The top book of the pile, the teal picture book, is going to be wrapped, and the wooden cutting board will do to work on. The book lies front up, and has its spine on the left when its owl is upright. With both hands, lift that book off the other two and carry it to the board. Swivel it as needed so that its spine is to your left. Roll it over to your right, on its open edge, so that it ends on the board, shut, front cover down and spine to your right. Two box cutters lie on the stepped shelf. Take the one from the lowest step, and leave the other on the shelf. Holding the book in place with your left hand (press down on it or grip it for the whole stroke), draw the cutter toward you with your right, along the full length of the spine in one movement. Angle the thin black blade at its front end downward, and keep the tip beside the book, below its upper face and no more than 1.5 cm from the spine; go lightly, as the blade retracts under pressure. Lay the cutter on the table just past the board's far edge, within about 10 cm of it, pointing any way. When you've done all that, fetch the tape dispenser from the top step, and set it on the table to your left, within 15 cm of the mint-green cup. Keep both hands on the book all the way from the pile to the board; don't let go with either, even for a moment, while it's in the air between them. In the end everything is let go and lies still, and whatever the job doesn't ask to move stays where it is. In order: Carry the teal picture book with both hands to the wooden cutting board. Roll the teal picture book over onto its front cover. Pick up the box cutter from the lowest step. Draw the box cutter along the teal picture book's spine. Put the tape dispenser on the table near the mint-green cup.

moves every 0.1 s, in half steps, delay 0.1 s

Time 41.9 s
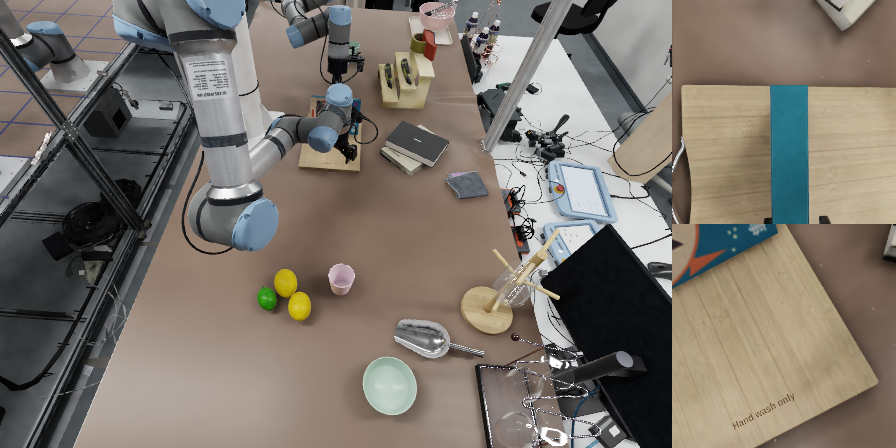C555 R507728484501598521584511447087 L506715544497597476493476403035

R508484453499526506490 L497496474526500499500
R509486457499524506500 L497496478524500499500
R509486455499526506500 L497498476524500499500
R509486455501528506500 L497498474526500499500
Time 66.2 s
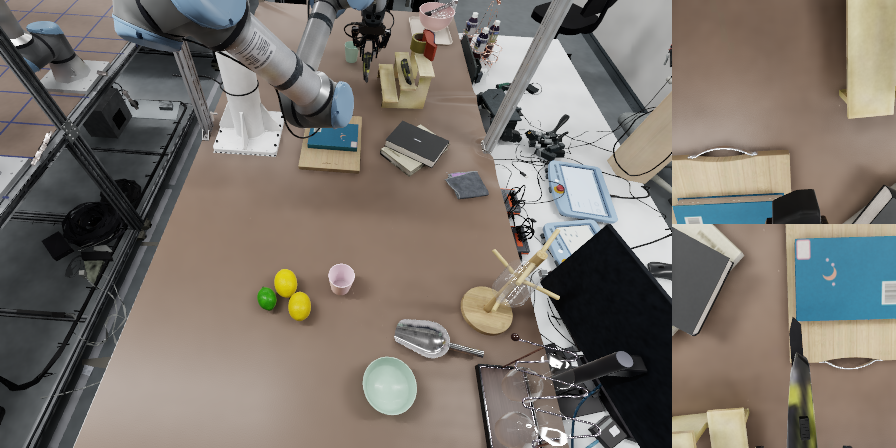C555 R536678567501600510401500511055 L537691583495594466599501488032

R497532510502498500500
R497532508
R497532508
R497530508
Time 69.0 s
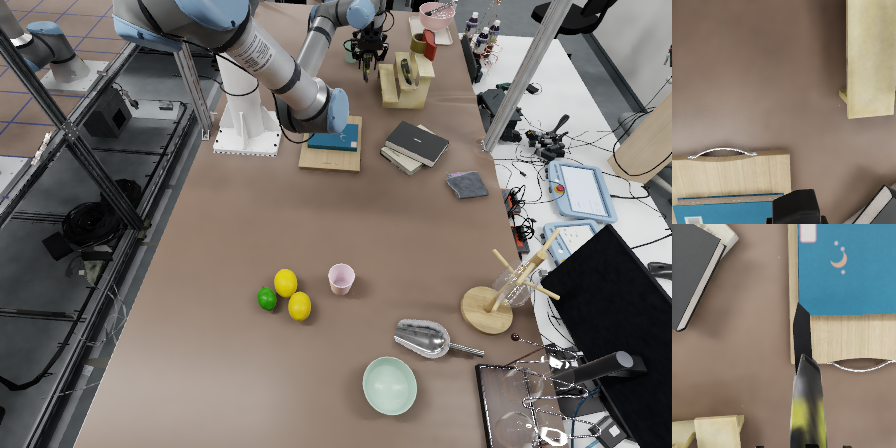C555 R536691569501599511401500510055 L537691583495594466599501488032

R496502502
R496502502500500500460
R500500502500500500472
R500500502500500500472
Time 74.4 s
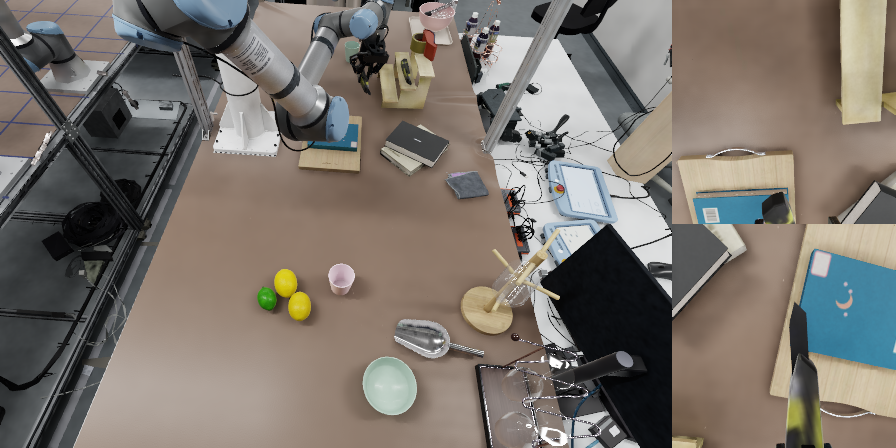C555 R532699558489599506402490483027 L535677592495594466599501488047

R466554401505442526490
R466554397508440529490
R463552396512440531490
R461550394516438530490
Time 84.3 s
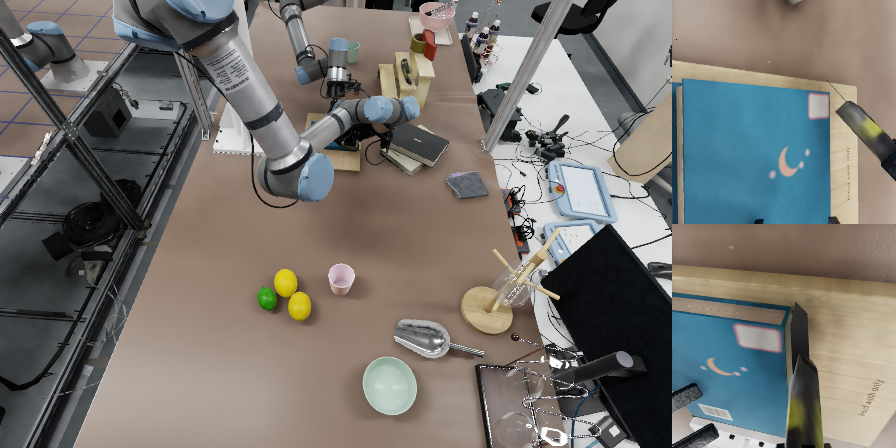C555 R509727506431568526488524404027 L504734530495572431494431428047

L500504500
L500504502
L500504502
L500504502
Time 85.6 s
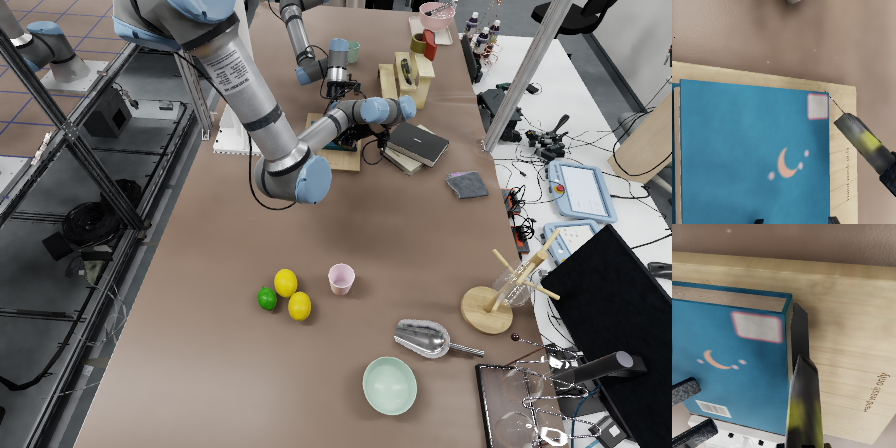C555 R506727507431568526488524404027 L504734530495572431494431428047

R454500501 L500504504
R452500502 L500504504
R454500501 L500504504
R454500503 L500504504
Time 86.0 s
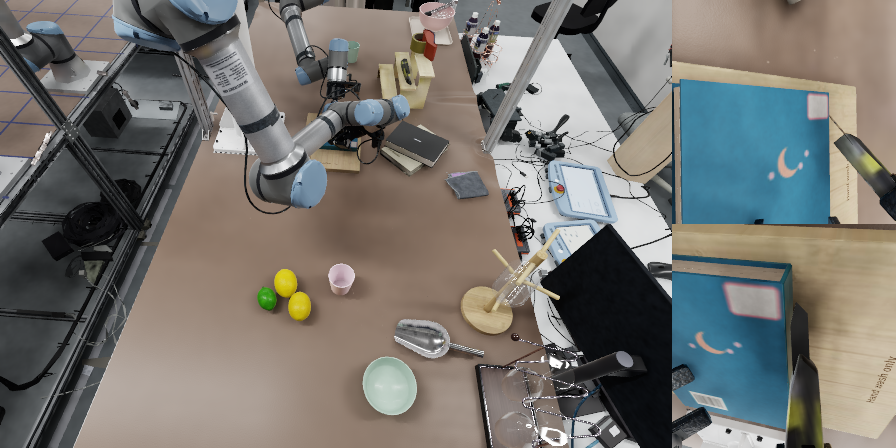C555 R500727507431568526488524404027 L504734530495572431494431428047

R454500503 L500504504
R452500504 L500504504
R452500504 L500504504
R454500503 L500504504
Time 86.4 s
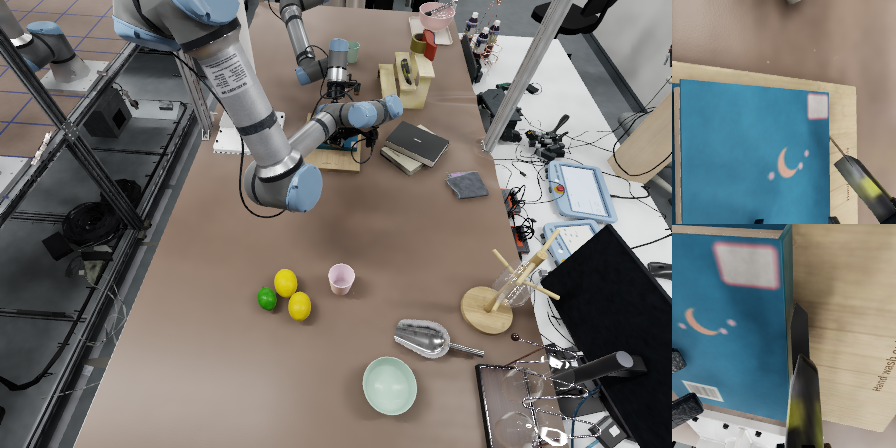C555 R495727508431568526488524404027 L504734530495572431494431428047

R454500501 L500504504
R454500501 L500504504
R452500502 L500504504
R450500502 L500504504
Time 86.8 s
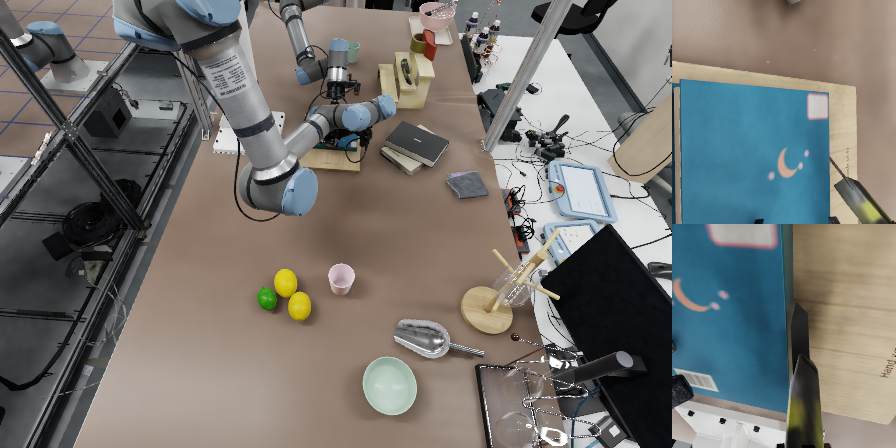C555 R489727508431568526488524404027 L504734530495572431494431428047

R454500503 L500504504
R454500503 L500504504
R454500503 L500504504
R452500504 L500504504
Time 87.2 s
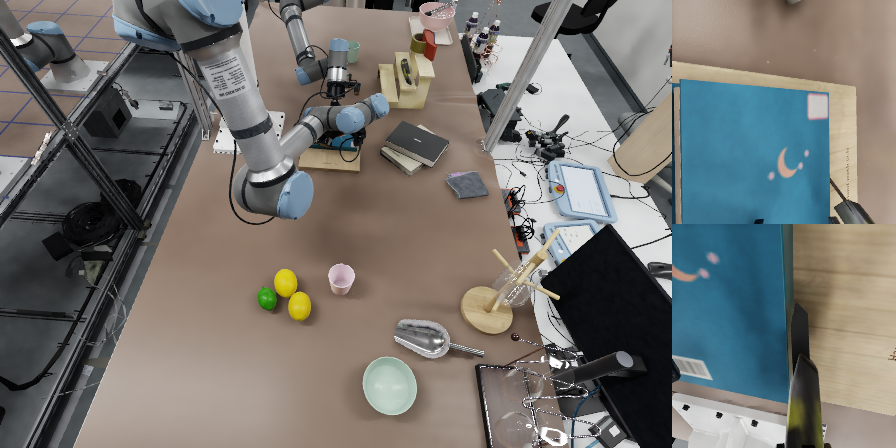C555 R484727509431568526488524404027 L504734530495572431494431428047

R452500504 L500504504
R454500503 L500504504
R454500501 L500504504
R454500501 L500504504
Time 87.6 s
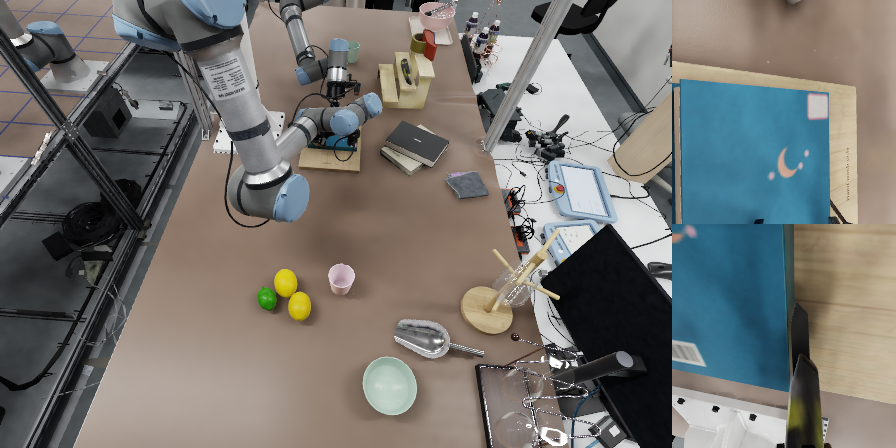C555 R478727509431568526488524404027 L504734530495572431494431428047

R452500502 L500504504
R452500504 L500504504
R454500503 L500504504
R454500503 L500504504
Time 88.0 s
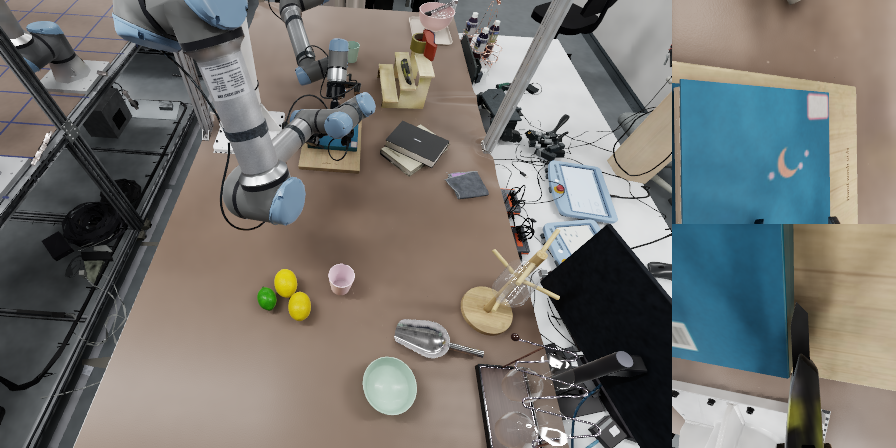C555 R473727510431568526488524404027 L504734530495572431494431428047

R454500503 L500504504
R452500504 L500504504
R452500504 L500504504
R454500503 L500504504
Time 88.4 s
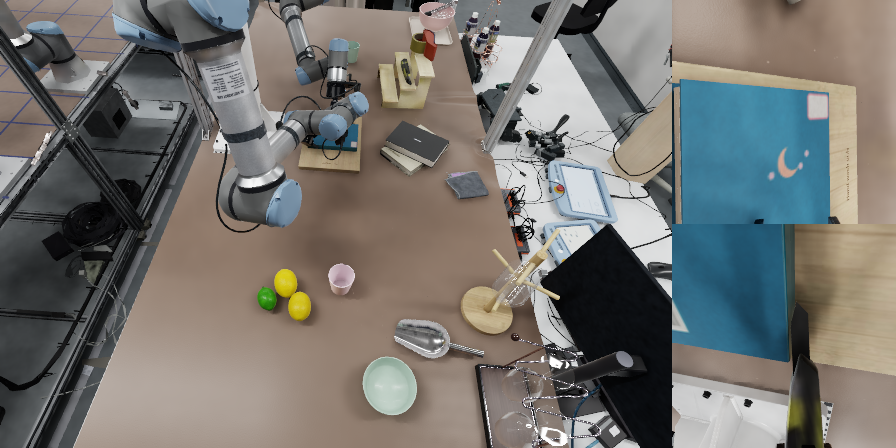C555 R467727510431568526488524404027 L504734530495572431494431428047

R454500501 L500504504
R454498501 L500504504
R452498502 L500504504
R452498504 L500504504
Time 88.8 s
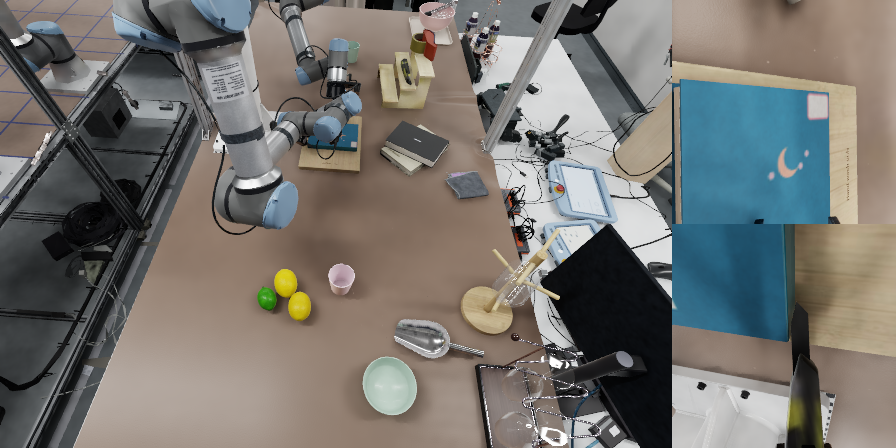C555 R462727511431568526488524404027 L504734530495572431494431428047

R454500503 L500504504
R454500503 L500504504
R454500503 L500504504
R454500503 L500504504
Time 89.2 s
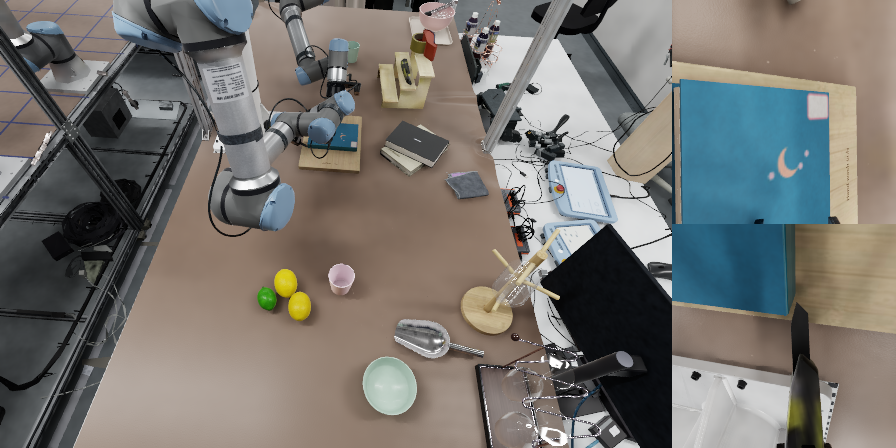C555 R456727511431568526488524404027 L504734530495572431494431428047

R458500503 L500504504
R470488500 L500504504
R479476496 L500504504
R489464493 L500504504
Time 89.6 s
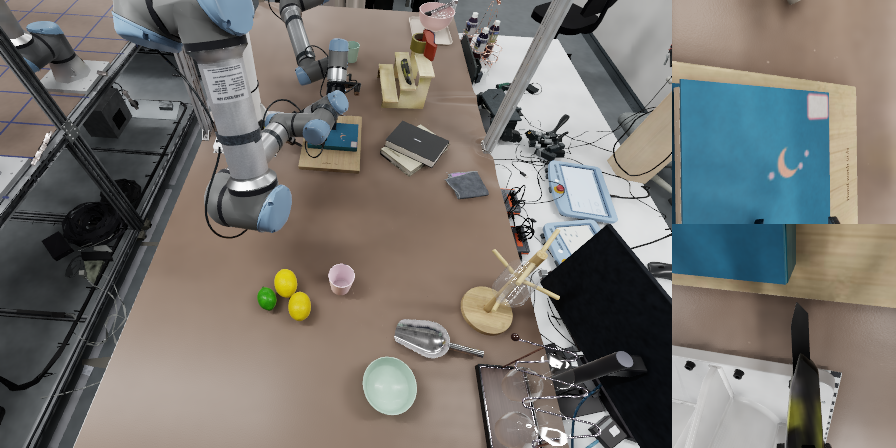C555 R451727512431568526488524404027 L504734530495572431494431428047

R495466493 L500504504
R507452491502496498490 L500486504
R519440490502492496490 L500468504
R533426490503488492490 L512440515503492506500
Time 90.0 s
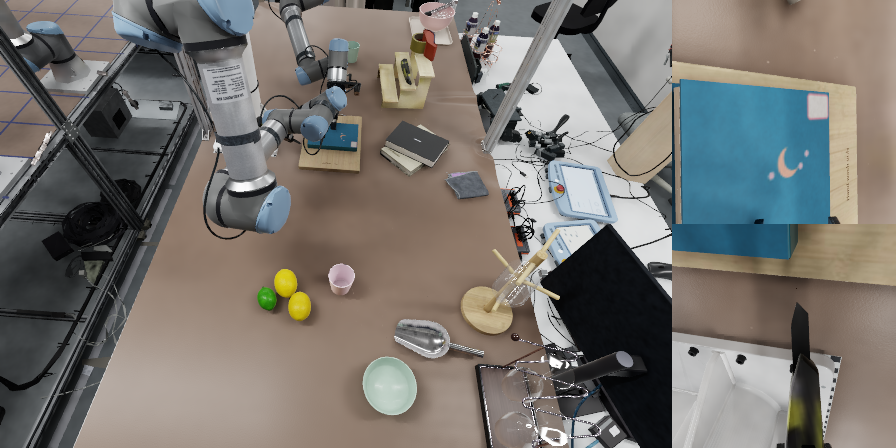C555 R450723511431568525489524404027 L504734530495572431494431428047

R543416491503484490490 L523416525503484510500
R551408492505480489490 L539406542508472517507
R560406493505478487490 L551404554511464521507
R562406493505476487490 L558404562511458525511
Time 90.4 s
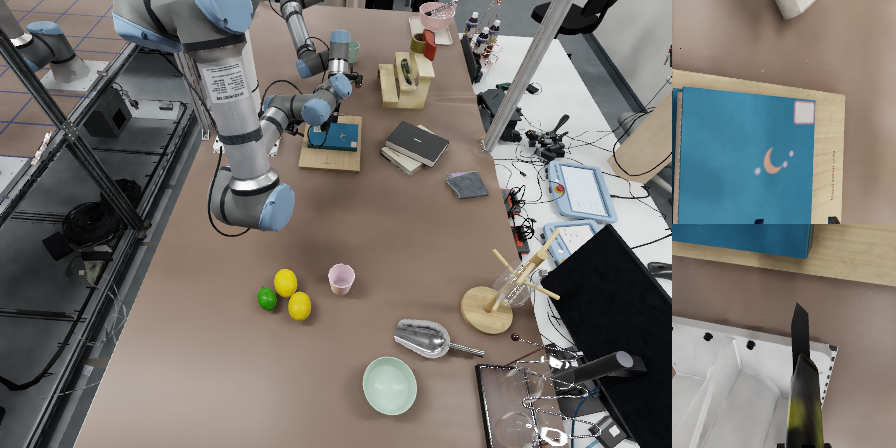C555 R455714510432570522495526404027 L506726532496573432501432427047

R562408493505476487490 L562406567513454527510
R558414493505478487490 L562408567513454527508
R554422494505478489490 L560412567513454527507
R548432494505482489490 L553424558511460523505
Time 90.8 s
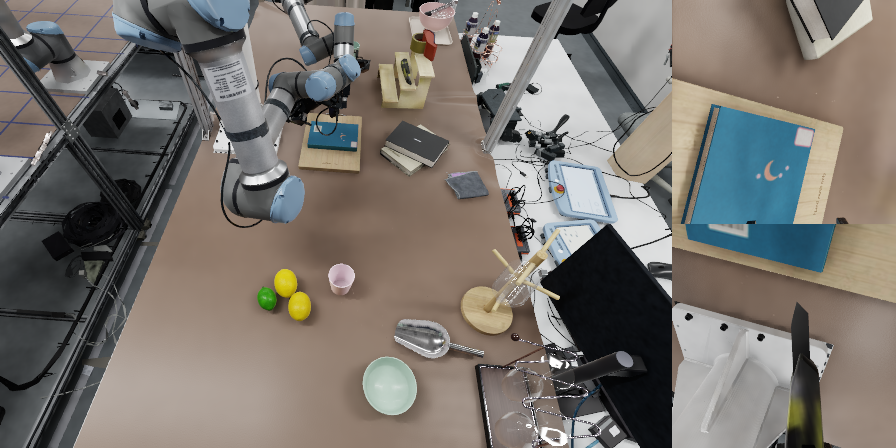C555 R462703510434573517506528404027 L513715539500576436522437425058

R542440495503484492490 L546434551508466519505
R532456496503488494490 L533454536506476513500
R522470497502492496490 L521470524503484508500
R512482499 L512484515502492504500
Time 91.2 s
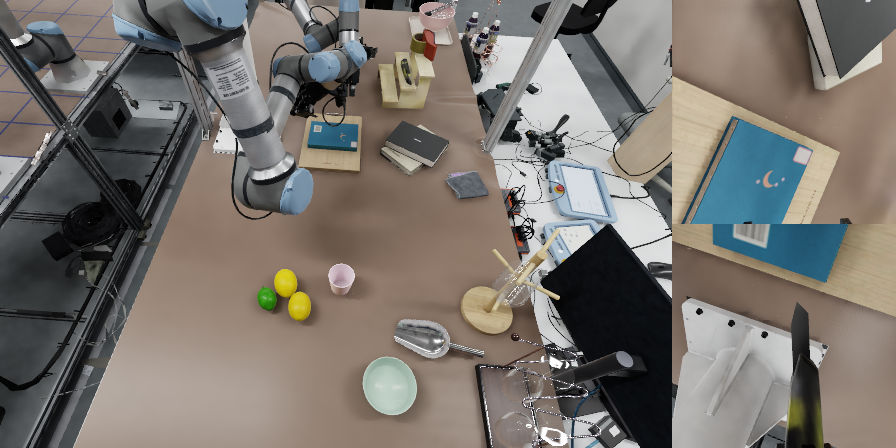C555 R467696509435575513514529405027 L519707545502579439538442427062

R508490499 L507492509
R504494500 L505496505
R504496500 L503496506
R502498500 L502498504
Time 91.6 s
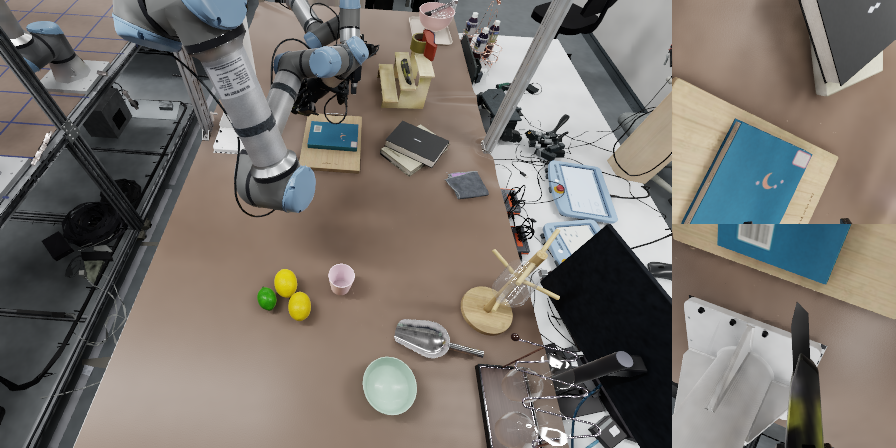C555 R468694509435575512516529405027 L520706546503579439540443428062

hold
hold
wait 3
R506506499502498498490
R522520497505490493490
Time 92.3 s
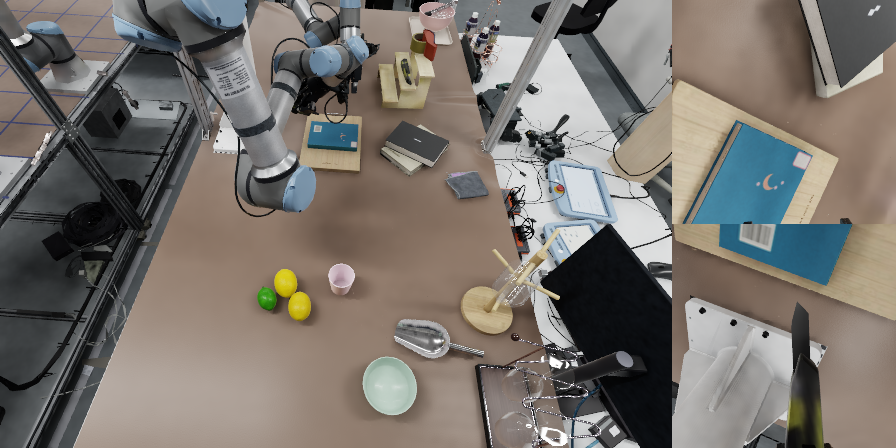C555 R468694509436576512516529406027 L520705547503580439540444428062

R548542494510478485490
R579568491515462474490
R613590489522448463490
R645610485525432455490
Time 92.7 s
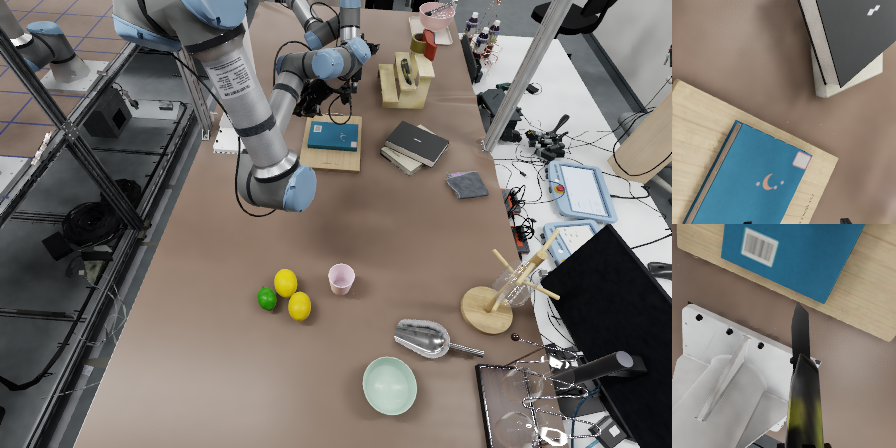C555 R473698509439579510525531408027 L520705547503579439540443428062

R675622481526420449490
R699630476526410445490
R716630472523402441490
R726626469519398441490
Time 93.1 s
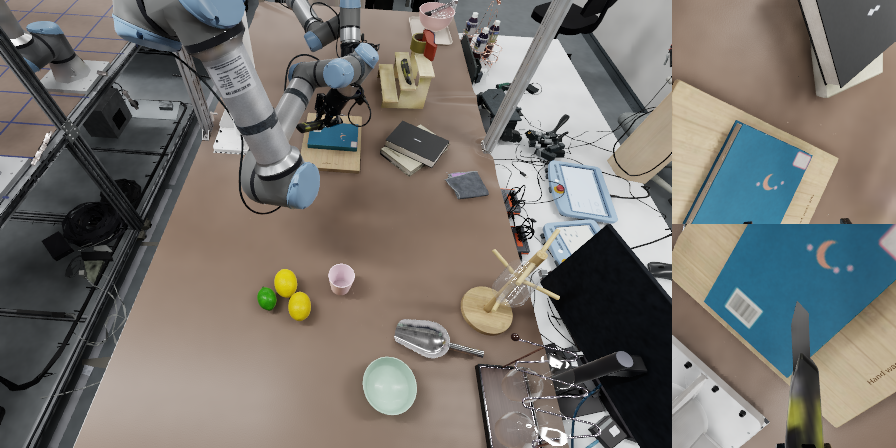C555 R492713506455589503558532425027 L520705547503579439540443428062

R728616467513398444490
R721602466508402447490
R705588466502408451490
R682570468497420458490
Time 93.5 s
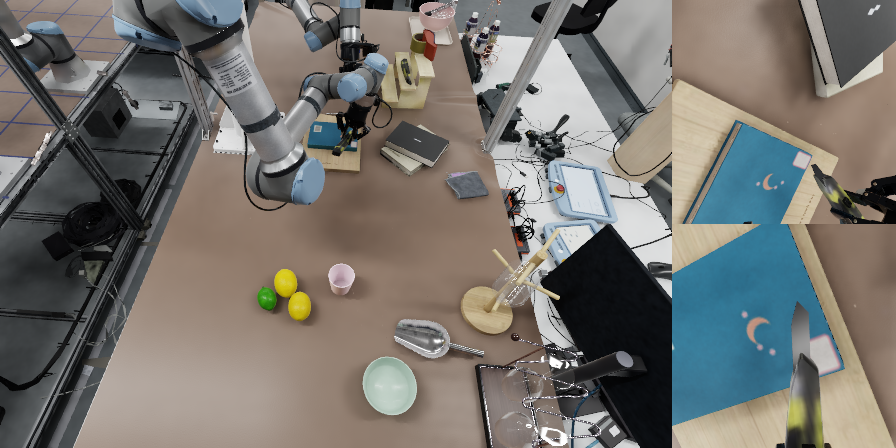C555 R519727503478597495589518459027 L520705547503579439540443428062

R650554472496434466490
R612538479495452474490
R573524485496468484490
R543514491497482490490
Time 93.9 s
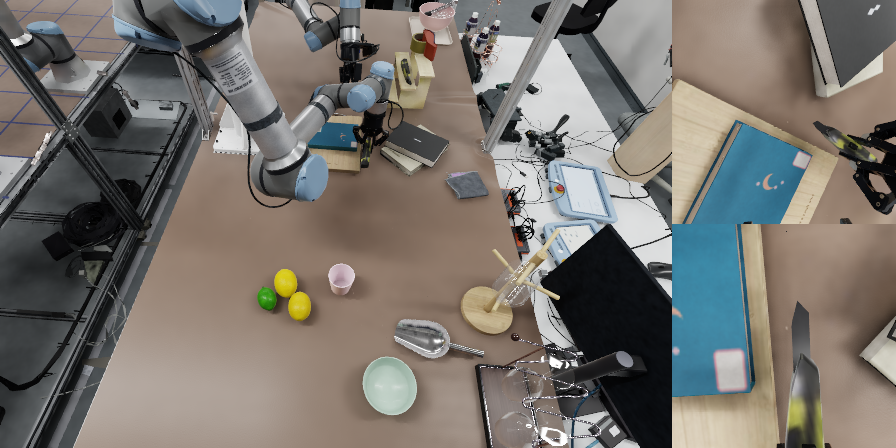C555 R538734499495599490599503486027 L520705547503579439540443428062

R522506495498490496490
R512502497
R506502499
hold
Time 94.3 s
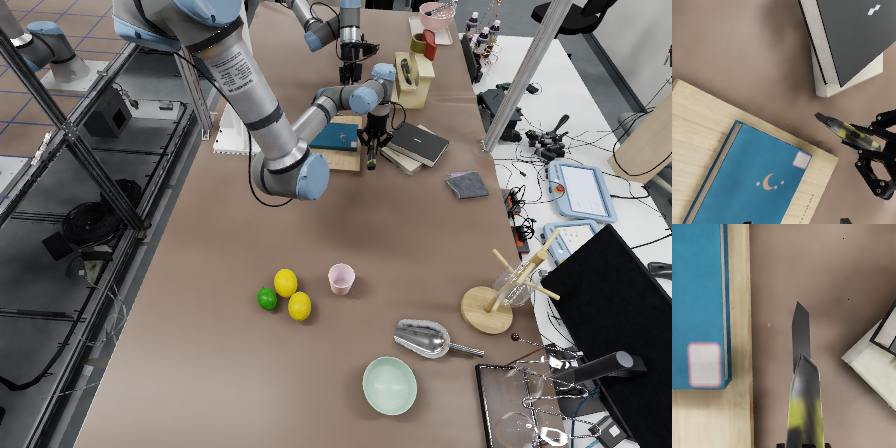C555 R542735498499599489600500492027 L520705547503579439540443428062

hold
hold
hold
hold
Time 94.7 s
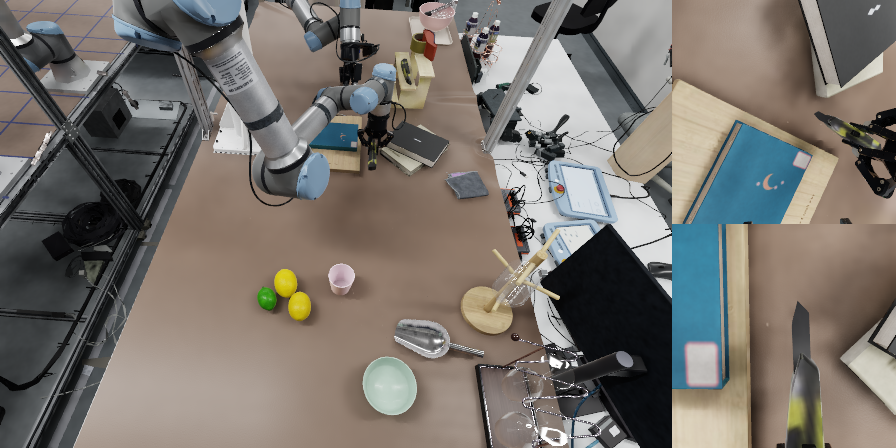C555 R542736498499599489600500493027 L520705547503579439540443428062

hold
R498512498
R498524500
R498528500
R498536500
R496542500
R496544498
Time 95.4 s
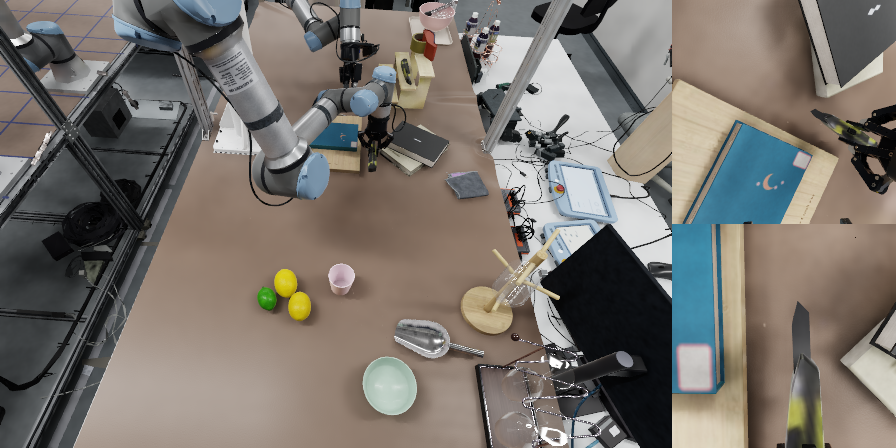C555 R543738498499599489600500492027 L520705547503579439540443428062

R496548498
R496550498
R496544498
R496534498500500500516
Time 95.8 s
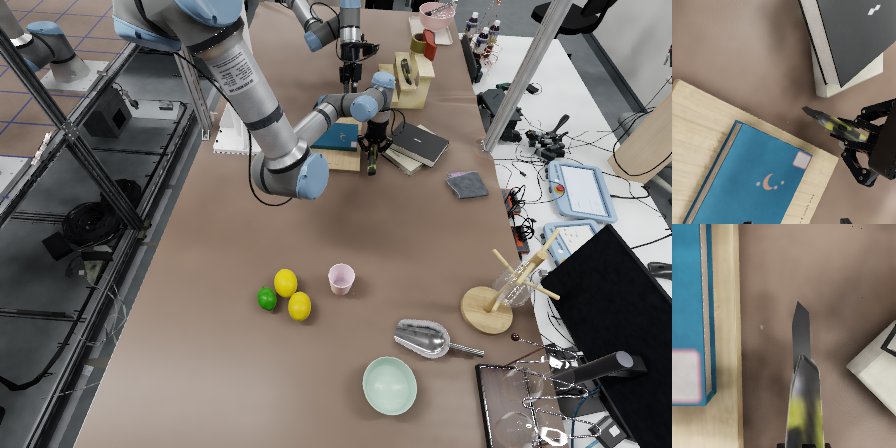C555 R543743498499599489600500492027 L520705547503579439540443428062

R496522498500500500516
R496514498500500500516
R494510499500500500516
R494508499500500500515
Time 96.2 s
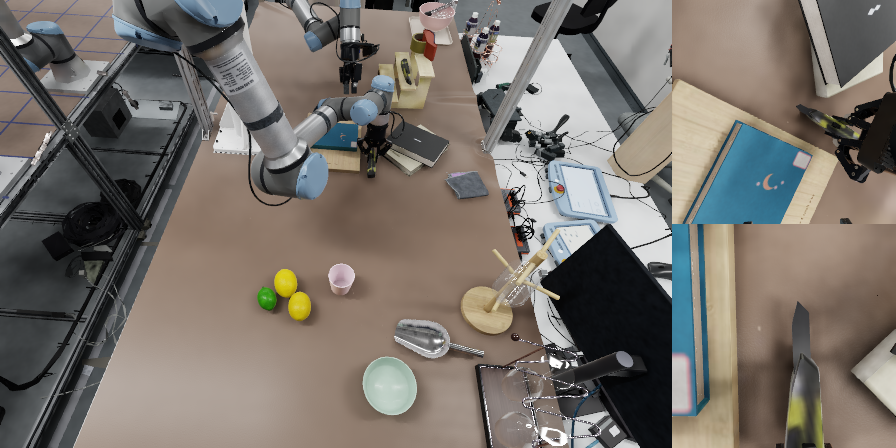C555 R543746498499599489600500492036 L520705547503579439540443428062

R494506499
R496504500
R496502500
R498502500
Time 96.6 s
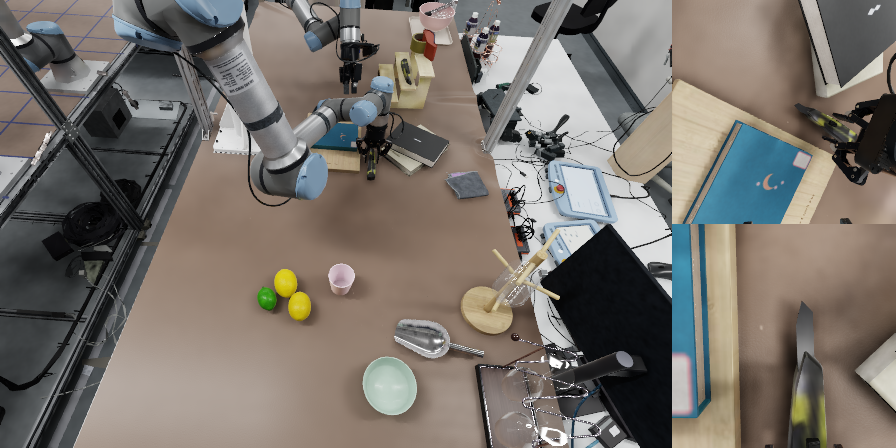C555 R542747498499599489600500492043 L520705547503579439540443428062

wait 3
R502480500 L511484511500496504500
R502462500 L521468522503492506500
R499434492 L541440543505484509500
R496410482 L558418562506478513500
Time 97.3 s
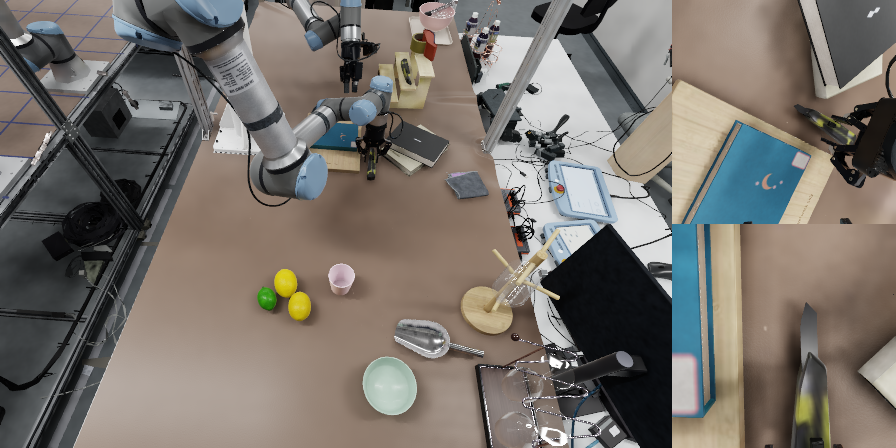C555 R542745498499599489600500492043 L521704548503580440542444428062

R487392461 L571400576508472517500
R479378442 L581386587508468519500
R474376431 L583380591508466519500
R471376423 L583378591510466519500
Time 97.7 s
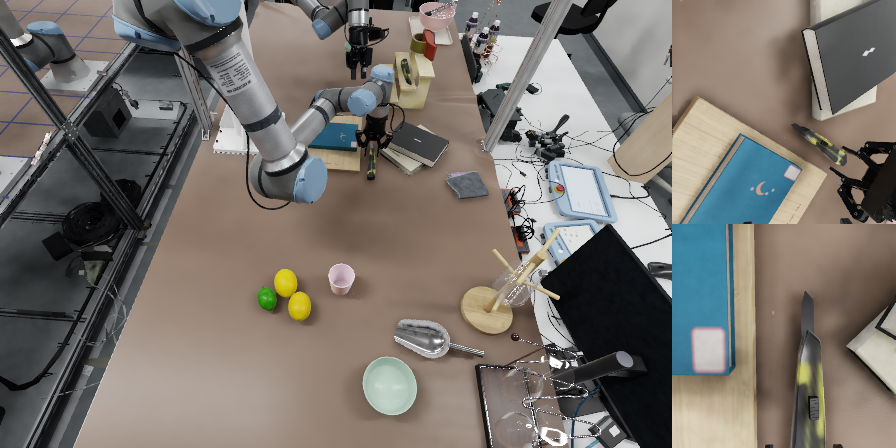C555 R540734495499599489600500493043 L529693556504582442552449432062

R473392429 L574392582508470517500
R476406436 L563406569508474515500
R485434456 L544434547505482509500
R490456471 L528458531503490506500
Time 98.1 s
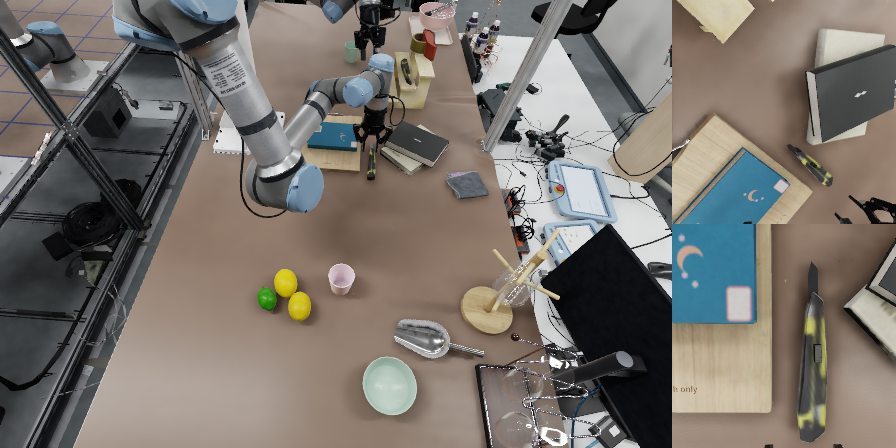C555 R537721487499599489600500492043 L538679566505584446564456437062

R496476484 L516476516500494504500
R499486490 L509488507
R501492494 L504494503
R502496496 L502496502
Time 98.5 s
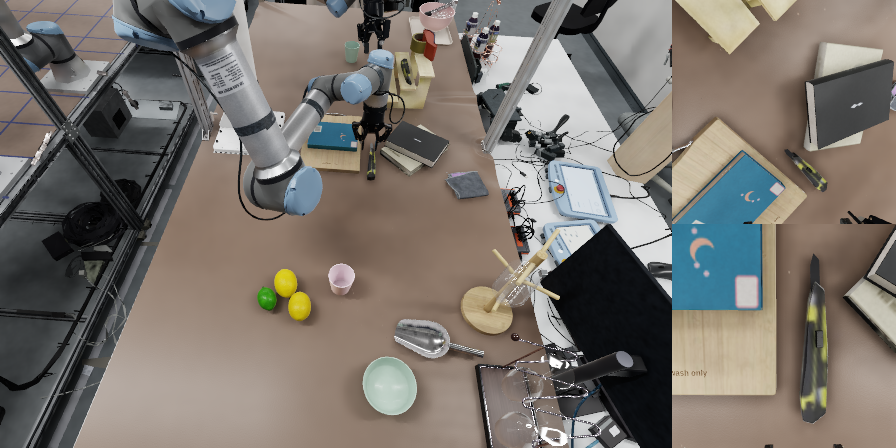C555 R536717484499599489600500492043 L540676568505585447567458439062

R502496498
hold
hold
hold
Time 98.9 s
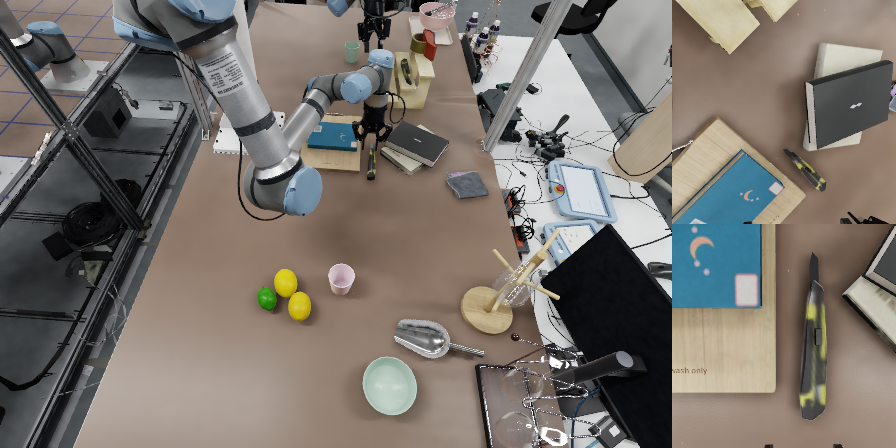C555 R536716484499599489600500492043 L540675569505584447568458440062

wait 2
L513506507502498500500
L550520530509492505500
L605538568517480510500
L667552617524466519500
L720556669529452527500
L682542645523460523500
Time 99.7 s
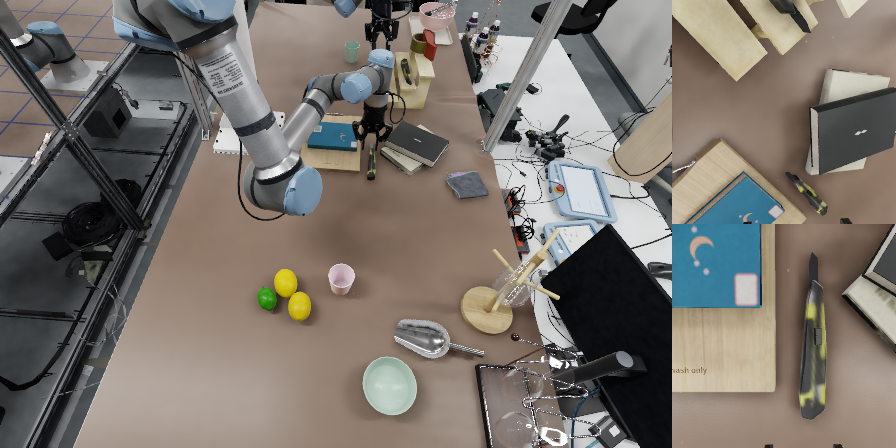C555 R536716484499599489600500492043 L551679576505588452573464442062

L705532683522450530500
L647518638515462522500
L670508677515452526500
L684492710512444531500
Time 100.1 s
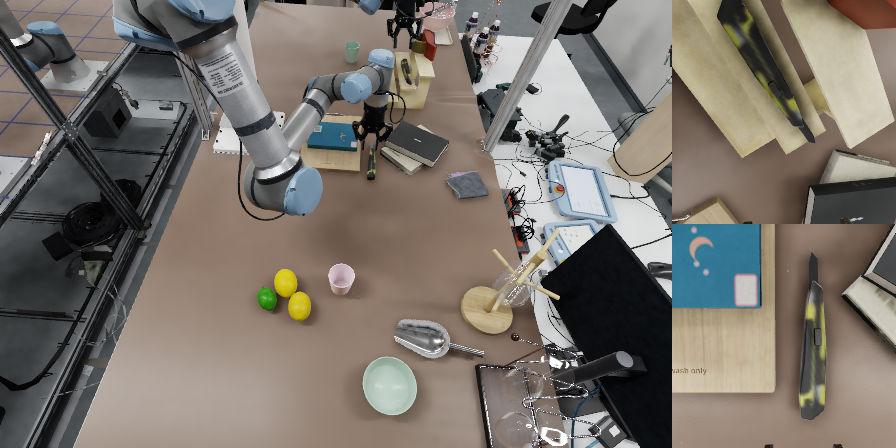C555 R536716484499599489600500492043 L575684595504592462586478455062

L650490676509452525500
L652476697505446528500
L640466699503446528500
L628460692499448526500
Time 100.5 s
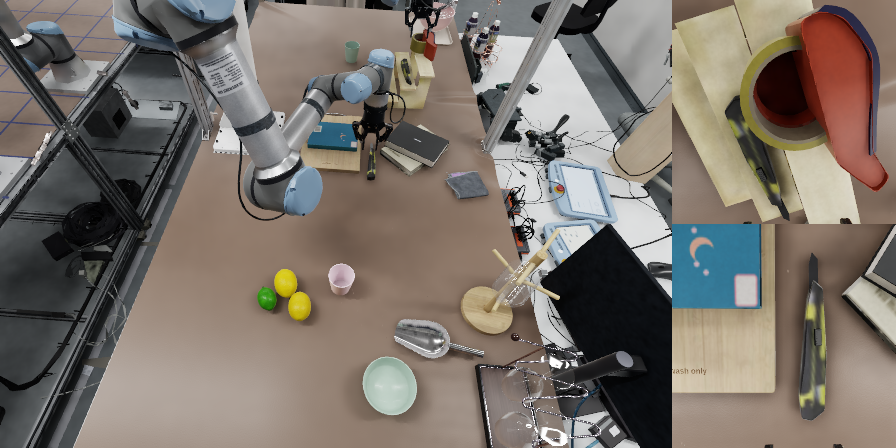C555 R536716484499599489600500492043 L595683618501594466596490473062

L602462659498458520500
L567472609498470514500
L538482566499482508500
L518490534498490504500
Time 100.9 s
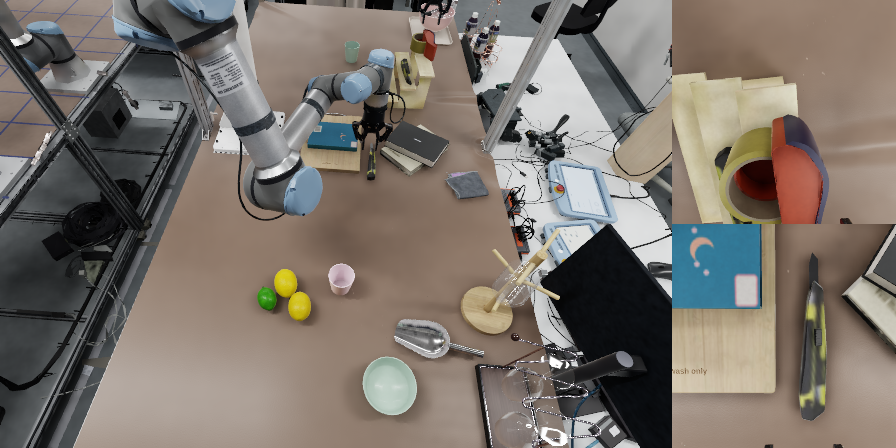C555 R536716484499599489600500492043 L607679637498594466600499492062

L508494515
L505496507
L502498504
hold
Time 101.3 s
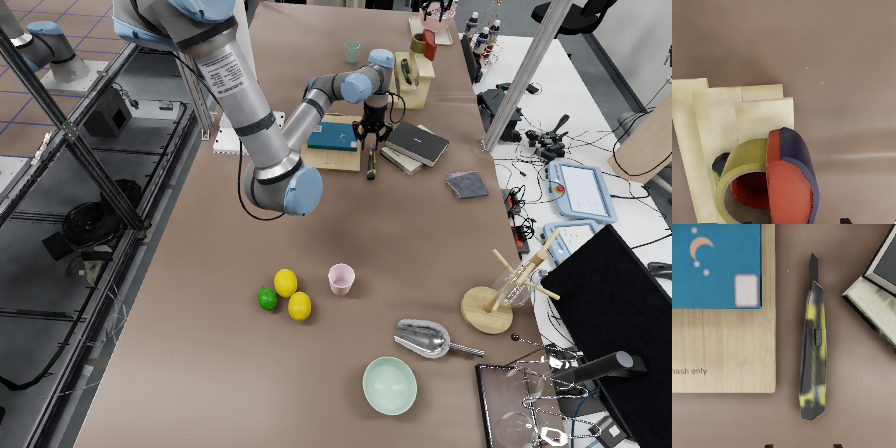C555 R536716484499599489600500492043 L609679640498594466600500495062

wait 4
L499510494
L499522490
L496534486
L496544482502502500500
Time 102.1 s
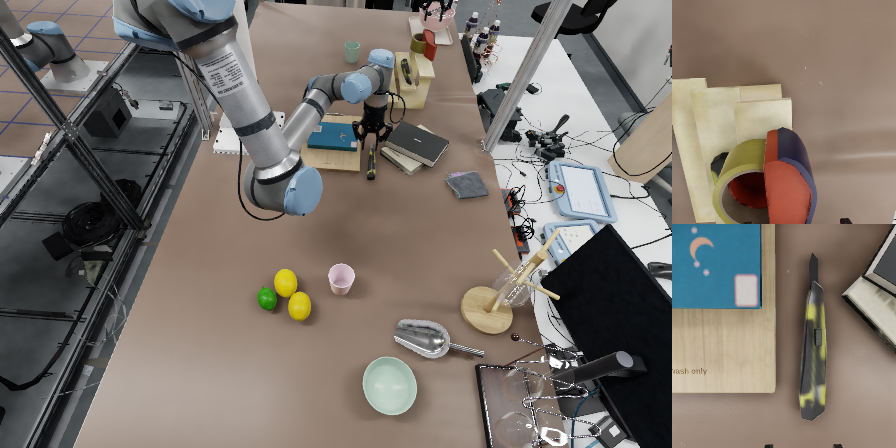C555 R536716484499599489600500492043 L609679640498594465600500495062

L496548482
L494550483
L494552483
L494552483
